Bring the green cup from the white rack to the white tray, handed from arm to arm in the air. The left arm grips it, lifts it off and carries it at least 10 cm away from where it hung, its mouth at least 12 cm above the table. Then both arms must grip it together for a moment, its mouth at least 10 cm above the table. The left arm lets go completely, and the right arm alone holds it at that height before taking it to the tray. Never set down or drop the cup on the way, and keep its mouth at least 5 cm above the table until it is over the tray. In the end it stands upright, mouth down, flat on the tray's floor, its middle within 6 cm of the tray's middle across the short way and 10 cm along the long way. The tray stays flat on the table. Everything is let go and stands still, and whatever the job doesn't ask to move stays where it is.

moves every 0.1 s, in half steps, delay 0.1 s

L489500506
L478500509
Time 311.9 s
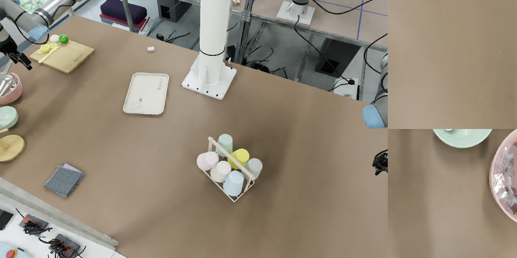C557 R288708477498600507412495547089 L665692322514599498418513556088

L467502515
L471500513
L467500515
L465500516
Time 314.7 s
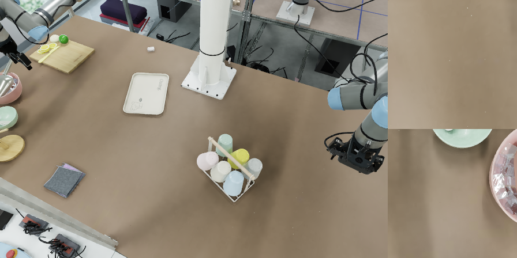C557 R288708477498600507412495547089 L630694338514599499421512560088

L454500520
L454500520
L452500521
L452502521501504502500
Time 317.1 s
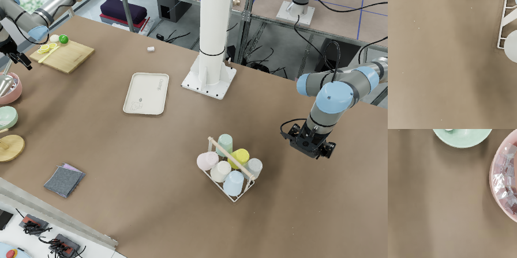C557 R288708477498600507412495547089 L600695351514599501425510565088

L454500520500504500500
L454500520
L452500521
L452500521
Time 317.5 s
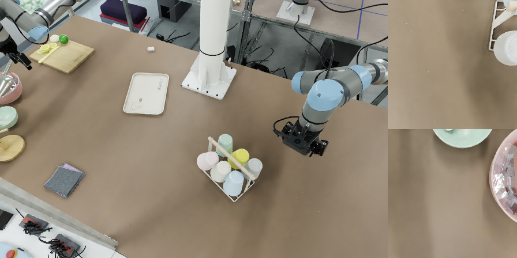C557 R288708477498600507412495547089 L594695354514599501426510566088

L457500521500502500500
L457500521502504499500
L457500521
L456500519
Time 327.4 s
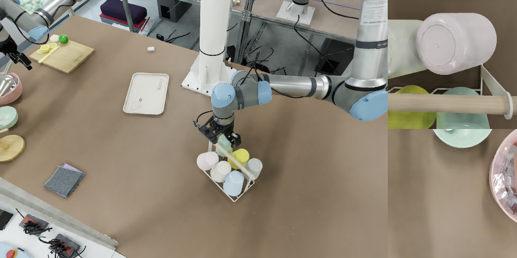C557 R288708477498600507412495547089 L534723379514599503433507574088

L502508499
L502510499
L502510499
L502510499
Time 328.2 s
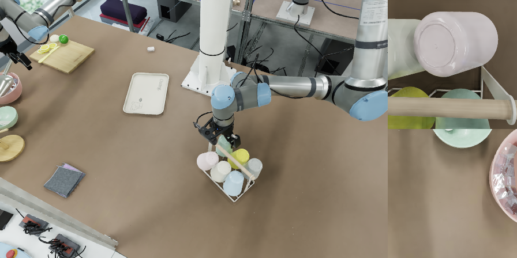C557 R288708477498600507412495547089 L534725379514599503433507574088

hold
hold
hold
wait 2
L497498499502502499460
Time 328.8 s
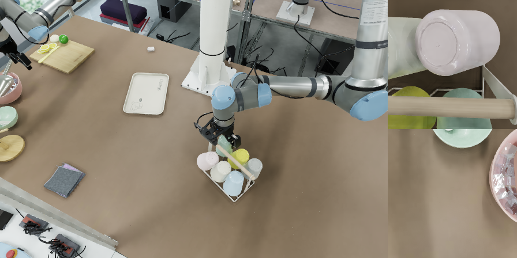C557 R288708477498600507412495547089 L534725379514599504433507574088

L497498499502502499460
L497500499500500500460
hold
L500502500500500500460
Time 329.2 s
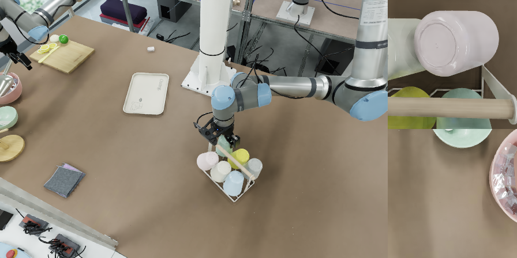C557 R288708477498600507412495547089 L534725379514599504434507575062

L500500500500500500460
L500500500500500500460
L500500500500500500460
hold
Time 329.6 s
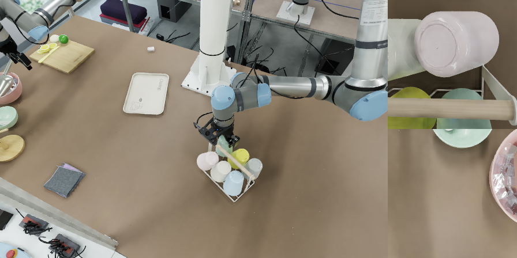C557 R288708477498600507412495547089 L534725378514599504434507574062

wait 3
R512498496 L501490502
R524498494 L501478502
R534496491 L500466504
R535496493 L500466504
R537496492 L500464504
R541496492497498499500 L500464504
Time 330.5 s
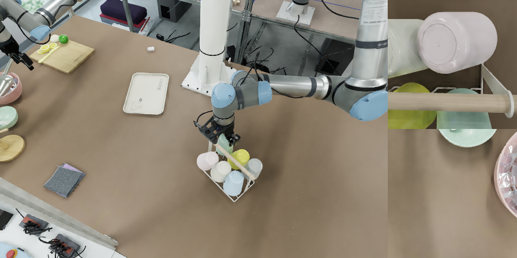C557 R292707476498600507412495546089 L534721379515599504434507574062

R543496491 L500462504
R546494489 L500462504
R548494488496496500500 L500462504
R550494487 L500462504
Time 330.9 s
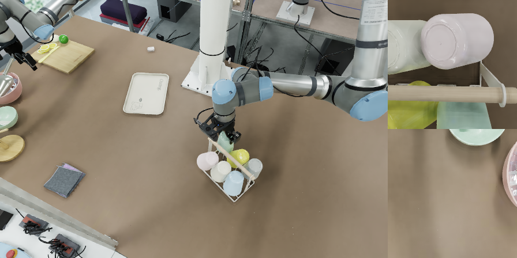C557 R298707474498600506411495546089 L534717379515599504434507574062

R548494488 L500462504
R548494488496496500500 L498460505
R548494488494496501500 L498458505
R550494487494494501500 L498456505
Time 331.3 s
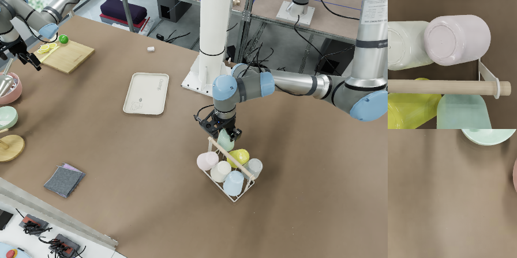C557 R303706473498600505411496545089 L534713380515599504434507574062

R550494487493494499500 L500456504
R550494487493494499500 L500454504
R550494487491494500500 L500454504
R550494487491494500500 L500454504
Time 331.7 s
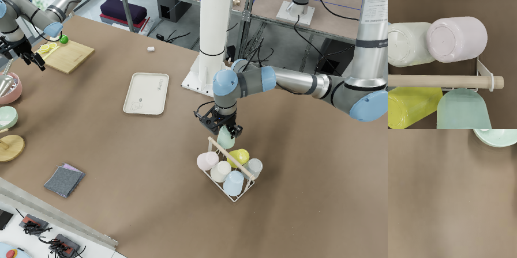C557 R309705472498600501409497542089 L534707380515599504434507574062

R550494487491494500500 L500456504
R550494487491494500500 L497456506
R550494487491494500500 L493456508
R550494487491492500500 L489454510
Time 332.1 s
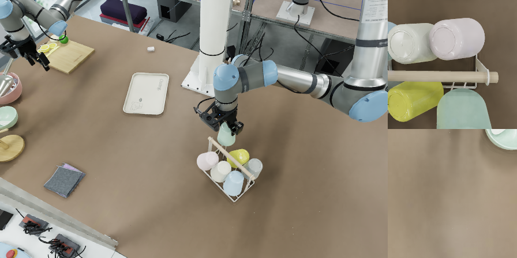C557 R314705470498600498409499540089 L534703381515599504434507574062

R550494487489492501500 L488454511500498500490
R550494487489492501500 L485454510
R550494487489492501500 L485454510
R548494488489492501500 L483454511
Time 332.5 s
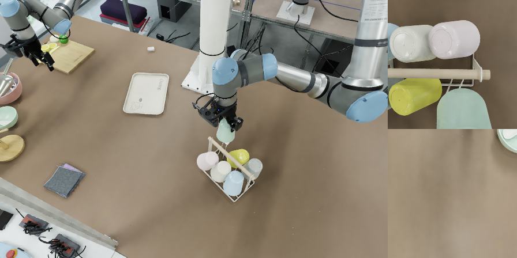C557 R320704469497600494407500538089 L532698382515599504433507574062

R548492488488492499500 L486454512500498500490
R548492488488492499500 L478462514501494502490
R550492487488490499500 L473470517501492502490
R550494487488490499500 L466478518501488502490
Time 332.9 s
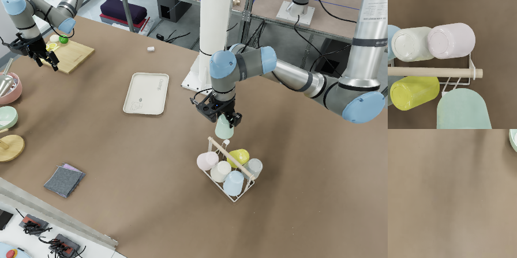C557 R327703467498599489406502534089 L530692383514599504432507573062

R550494487489490501500 L465484519501486502490
R550494487489490501500 L462488518500486500490
R550494487489492501500 L461490520502486499490
R550492487489492501500 L459492521502486499490
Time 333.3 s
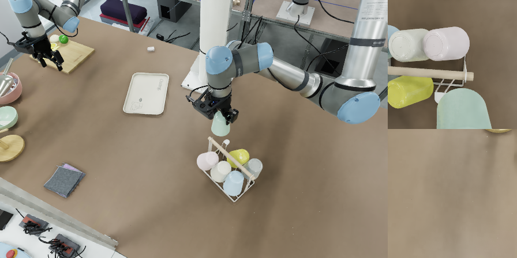C557 R332703466498599485405503530089 L526691385514599505428506569062

R550492487488492499500 L459492521502486499490
R550492487488492499500 L461494520501486502490
R550494487488492499500 L463496520501486502490
R551494489488490499500 L465498519501484502490
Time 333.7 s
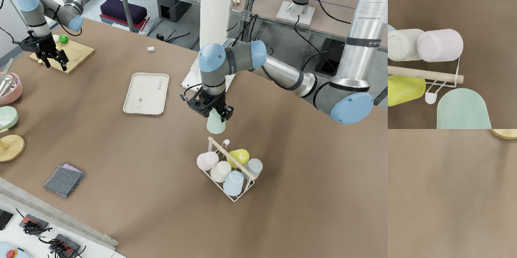C557 R338702464499598480404504527089 L521690387513599506424506565062

R551494489488490499500 L465500519501484502490
R551494489489490501500 L466500518503484501490
R550492487489492501500 L466502518503484501490
R550492487489492501500 L466502518503484501490
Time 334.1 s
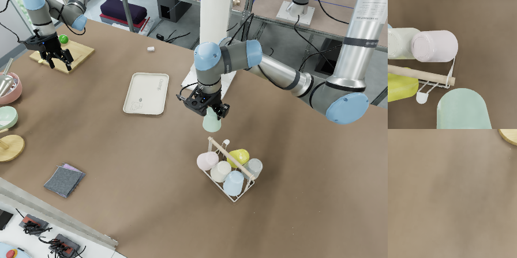C557 R343701463499597476403505523089 L517690389512599507420505560062

R548492488488492499500 L466502518500484500490
R548494488488492499500 L466502518500484500490
R548494488488492499500 L466502518500484500490
R550494487488490499500 L466500518501484502490
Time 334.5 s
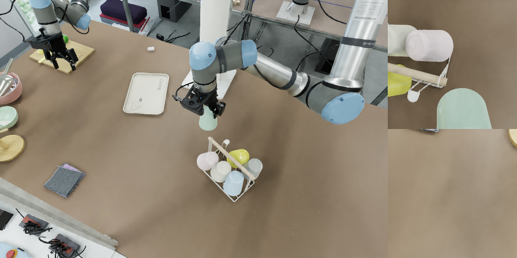C557 R350701461500596471402506519089 L513690391511599509416505553062

R550492487488490499500 L466500518501484502490
R550492487487490500500 L466500518503484501490
R550492487488492502500 L466502518503484501490
R550492487488492502500 L466502518503484501490
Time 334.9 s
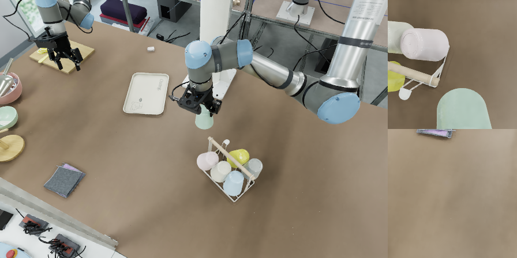C557 R356700460501594466401507515089 L509690393510599510412504547062

R550492487489492501500 L466502518503484501490
R551492489488492499500 L466502518501484502490
R551492489488492499500 L466502518500484500490
R551494489488490499500 L466502518500484500490
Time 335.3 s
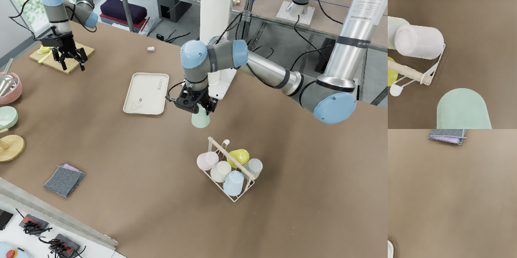C557 R361699459502593462401507512089 L506690394509599511409504542062

R550494487488490499500 L466502518500484500490
R550494487488490499500 L465500516501484502490
R550492487488492499500 L465500516503484501490
R550492487489492501500 L465500516503484501490
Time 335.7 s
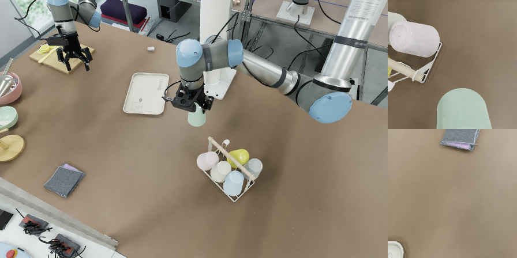C557 R367699457504591458401508507089 L502690396508599511407504536062

R548492488489492501500 L466502518503484501490
R548492488489492501500 L466502518503484501490
R549492490488492499500 L466502518501484502490
R551492489488490499500 L466502518500482500490
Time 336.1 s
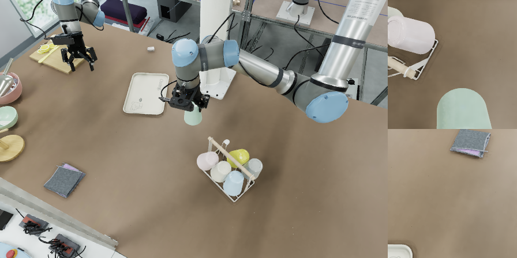C557 R372698456505589454400508504089 L498690397507599513404503529062

R551492489488490499500 L465502519500482500490
R550492487488490499500 L465500519500482500490
R550492487488492499500 L466500518501484502490
R550492487488492499500 L466500518501484502490
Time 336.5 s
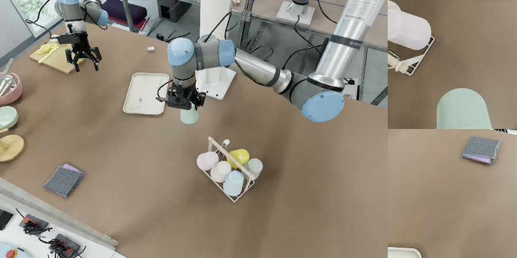C557 R378697454507586450400508499089 L494690399506599513403503522062

R550492487488492499500 L466502518503484501490
R549492490488492499500 L466502518503484501490
R549494490489492501500 L466502518503484501490
R549494490489492501500 L466502518503484501490
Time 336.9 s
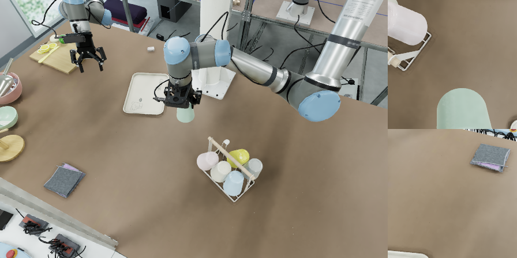C557 R384696453509584446400508496089 L490690401505599514401502516062

R550492487489492501500 L466502518501484502490
R550492487488490499500 L466500518500484500490
R550492487488490499500 L465500519500484500490
R552492486487490500500 L466500518500484500490
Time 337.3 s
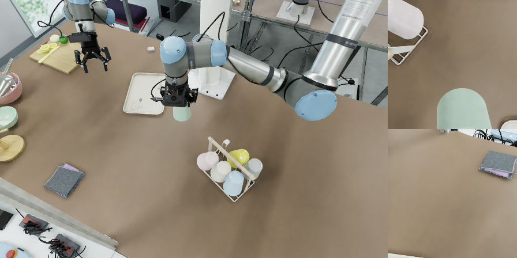C557 R390696452511582443401507492089 L486690403503599515400502509062

R552490486487490500500 L466502518501484502490
R552490486487490500500 L466502518501484502490
R552490486488492499500 L466502518503484501490
R552490486488492499500 L466502518503484501490
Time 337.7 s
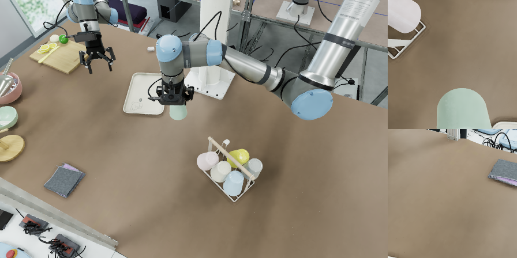C557 R395695450513579440401507488089 L482690404502599515400501502062

R552492486488492499500 L466500518503484501490
R553492488488490499500 L466500518503484501490
R553492488488490499500 L466500518500484500490
R553490488488490499500 L465502519500484500490
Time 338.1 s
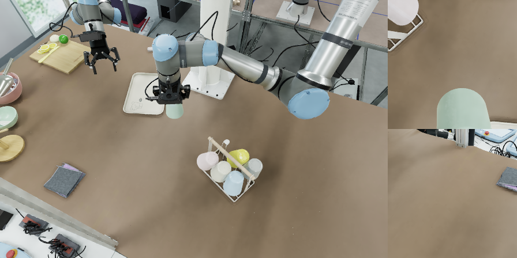C557 R401695449515576437401506484089 L478690406500599516400501495062

R552490486488490499500 L466502518500484500490
R552490486488492499500 L465502519501484502490
R552490486488492499500 L465502519501484502490
R552490486488492499500 L465500519501484502490
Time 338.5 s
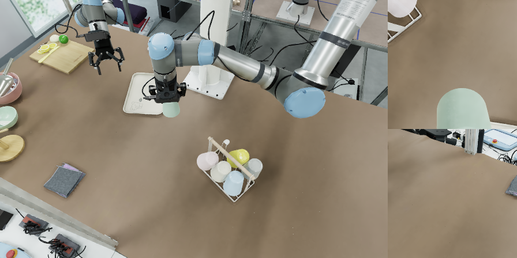C557 R407694447517573434402505480089 L474691408499599516401501488062

R552490486489492501500 L465500519501484502490
R552490486489490501500 L465500519503484501490
R553490488489490501500 L465500519503484501490
R553490488488490499500 L465502519502484499490
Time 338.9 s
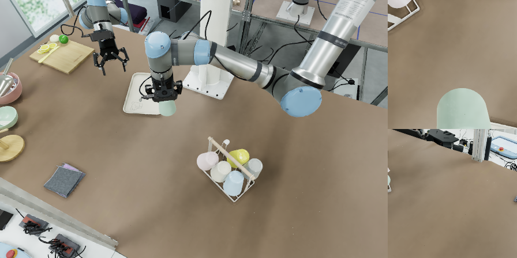C557 R414693446520570431403504476089 L469691410497599516402500481062

R553490488488492499500 L465502519502484499490
R552492486488492499500 L463502520500486500490
R550492487491494500500 L462502518500486500490
R550494487491494500500 L462500518501488502490
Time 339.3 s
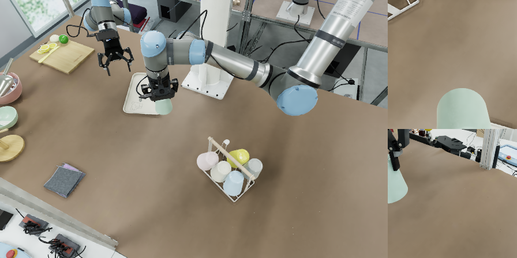C557 R419692445522567429404503473089 L466691411497599516403501475062

R550494487491494500500 L463500520501490502490
R550494487491494500500 L463500520501490502490
R550494487493494499500 L461500520500492500490
R550494487493494499500 L461502520500492500490
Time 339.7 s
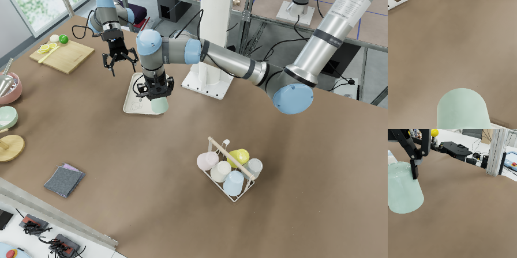C557 R425691443524564427404502471089 L461691413495599516404500471062

R548494488493494499500 L461502520500492500490
R548496488494496501500 L466502518500492500490
R546496489494496501500 L472500515
R545496490 L477500512
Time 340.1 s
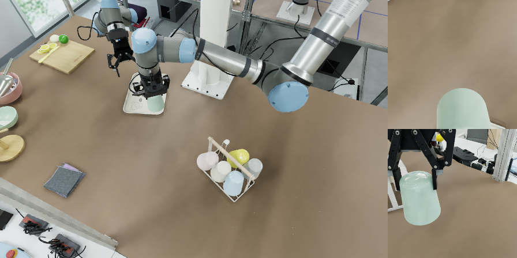C557 R431690442525562426405501469089 L457691415495599516405500468062

R543496491 L481500510
R538496491 L483500511
R537494492 L485500510
R532494492497498499500 L487500509
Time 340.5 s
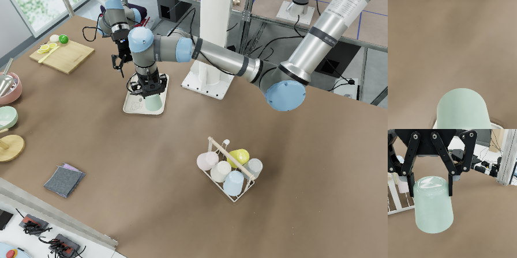C557 R435690441525562425405500468089 L455691416495599516406500467062

R530494493 L489500508
R526494493 L489500508
R524496494 L490500507
R522496495 L490500507
